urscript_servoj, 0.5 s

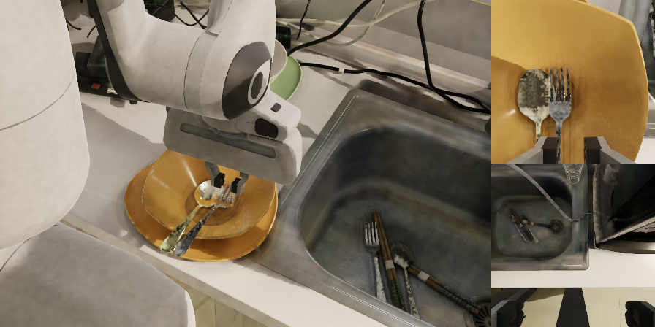R joints -1 -43 -1 -156 0 116 44, 330 -260 354, 5 1 -100, -2 -100 -1, 78. L joints 4 7 3 -154 -2 146 48, 353 293 87, -25 -5 -97, 11 -99 2, 18. Camera -117 7 733, 59 32 -74, 49 -87 1
servoj([-0.0154, -0.7549, -0.0159, -2.7213, 0.0018, 2.0219, 0.7766]) # right
rq_move(0) # right
servoj([0.0695, 0.1209, 0.0569, -2.6880, -0.0436, 2.5473, 0.8443]) # left
rq_move(196) # left

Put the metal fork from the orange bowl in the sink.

servoj([0.0774, 0.0880, 0.0739, -2.7364, 0.0191, 2.5624, 0.8266]) # left
rq_move(195) # left
